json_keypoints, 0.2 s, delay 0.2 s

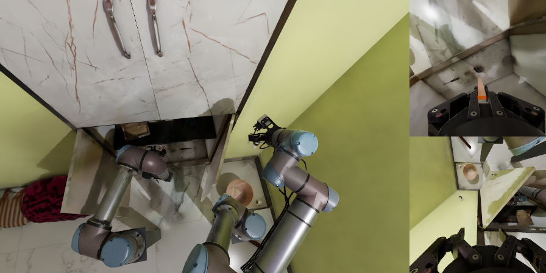R 380 -366 613, 49 1 -87, -2 100 0, 87. L 659 179 -250, 46 -9 -88, 39 91 11, 20. Camera 75 6 1399, 38 -14 -92, -16 -98 9
{"right": {"points": [320.8, -366.5, 717.6, 380.8, -419.3, 613.3, 378.5, -311.9, 612.9]}, "left": {"points": [603.8, 190.2, -144.4, 666.9, 197.6, -248.1, 651.4, 161.3, -252.6]}}

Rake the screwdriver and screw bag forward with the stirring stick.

{"right": {"points": [320.8, -366.5, 717.6, 380.8, -419.4, 613.3, 378.5, -311.9, 612.9]}, "left": {"points": [600.4, 154.6, -152.8, 657.6, 163.7, -258.4, 650.2, 145.4, -262.0]}}
